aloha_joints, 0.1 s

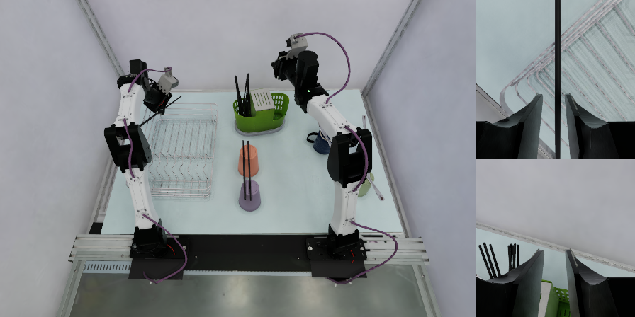R joints 15 120 105 11 -8 5, 612 -114 295, 92 38 -7, 38 -92 -10, 23. L joints 8 134 130 -59 16 49, 541 360 124, 46 -22 -86, -66 -73 -17, 25. Camera -188 7 960, 50 3 -86, 1 -100 -2
[0.143, 2.343, 2.273, -1.030, 0.282, 0.857, 0.29, 0.262, 2.093, 1.835, 0.185, -0.131, 0.092, 0.27]

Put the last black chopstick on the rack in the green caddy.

[0.140, 2.349, 2.262, -1.022, 0.289, 0.860, 0.30, 0.262, 2.093, 1.835, 0.185, -0.131, 0.092, 0.27]
